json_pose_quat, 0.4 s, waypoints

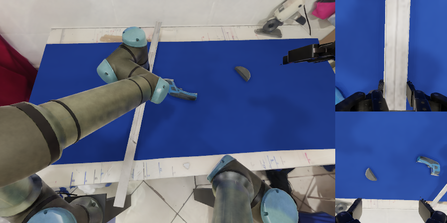R 374 -371 429, 50 0 -87, -3 100 -2, 88. L 529 74 67, 0 -1 -100, 20 98 -1, 38. Camera 92 22 760, 41 -7 -91, -8 -100 4
{"right": {"position": [0.374, -0.371, 0.429], "rotation": [0.258, -0.017, 0.966, -0.003], "gripper": 0.088}, "left": {"position": [0.529, 0.074, 0.067], "rotation": [0.000, 0.099, 0.995, -0.005], "gripper": 0.038}}

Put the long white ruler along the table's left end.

{"left": {"position": [0.534, 0.065, 0.071], "rotation": [-0.004, 0.138, 0.990, -0.005], "gripper": 0.000}}
